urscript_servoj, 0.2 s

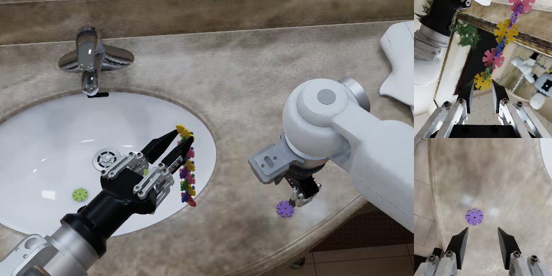R joints -3 47 -37 90 -26 -13 -81, 517 -203 59, 14 2 -99, 89 44 13, 43. L joints 13 -34 53 -117 107 20 15, 503 -31 278, 71 -70 0, 65 66 -39, 31. Camera 82 -33 963, 52 -4 -85, -8 -100 0
servoj([-0.0570, 0.8220, -0.6428, 1.5775, -0.4561, -0.2303, -1.4128]) # right
rq_move(148) # right
servoj([0.2198, -0.5991, 0.9299, -2.0441, 1.8654, 0.3537, 0.2571]) # left
rq_move(178) # left

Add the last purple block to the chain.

servoj([-0.0461, 0.8529, -0.6701, 1.4948, -0.4278, -0.2158, -1.4379]) # right
rq_move(146) # right
rq_move(211) # left
